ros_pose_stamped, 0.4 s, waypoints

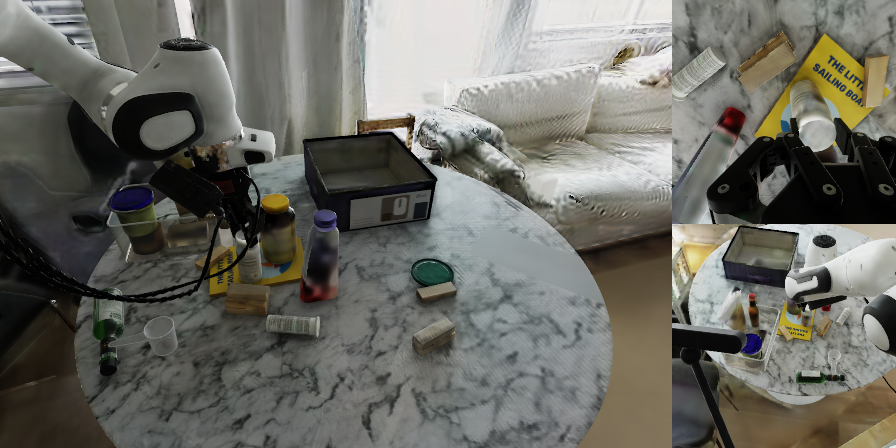R 622 -25 115, 11 0 -99, 11 99 1, 42. Camera 224 -512 566, 67 47 -57, 58 -82 1
pose: {position: {x: 0.6216, y: -0.0249, z: 0.1146}, orientation: {x: 0.053, y: 0.997, z: 0.004, w: 0.057}}
gripper: {position: 0.0415}

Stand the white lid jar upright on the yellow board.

pose: {position: {x: 0.6334, y: -0.0310, z: 0.1105}, orientation: {x: 0.053, y: 0.996, z: -0.004, w: 0.072}}
gripper: {position: 0.0012}
